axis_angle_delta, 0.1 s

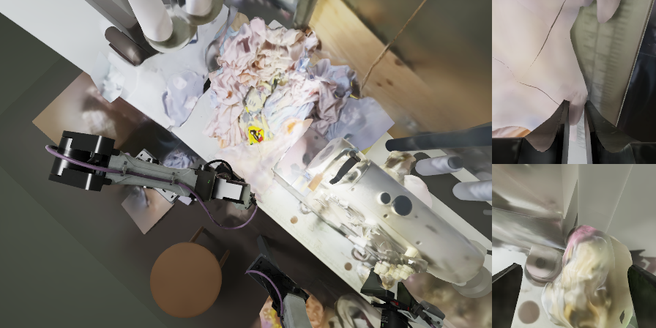R 239 -470 114, 89 24 -38, 25 -97 -2, 82. L 178 102 18, 40 -8 -91, -92 -2 -40, 11. Camera 150 7 806, 11 8 -99, 65 -76 1

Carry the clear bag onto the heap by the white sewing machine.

right gripper: 8.1
left position: 0.8 0.0 1.9; rotation: -0.45 -0.65 0.62 2.3; gripper: 0.0
